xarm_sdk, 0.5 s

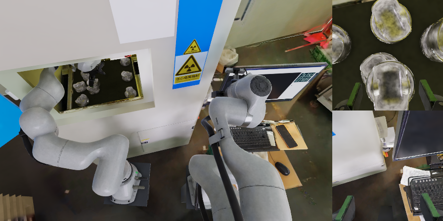R 349 -279 626, 46 1 -89, 3 -100 0, 86. L 569 522 401, -5 33 -94, 99 12 -1, 78. Camera -154 7 1365, 48 0 -88, 5 -100 2
right.set_servo_cartesian([348.8, -278.9, 625.9, -179.8, -27.6, 1.4])
right.set_gripper_position(850)
left.set_servo_cartesian([569.1, 522.5, 400.6, -179.4, -19.8, 96.6])
left.set_gripper_position(772)

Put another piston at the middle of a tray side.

left.set_servo_cartesian([568.5, 521.7, 401.6, -179.3, -20.3, 96.5])
left.set_gripper_position(336)
